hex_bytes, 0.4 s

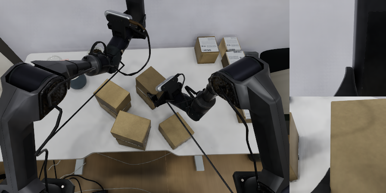R 36 666 403, -59 46 67, 75 1 66, 87. L -46 427 567, 40 -8 91, 92 0 -40, 62. Camera 770, -2 88 48, 100 3 0

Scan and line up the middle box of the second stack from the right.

8FB8197577E178D7A75918008008008008008008D6
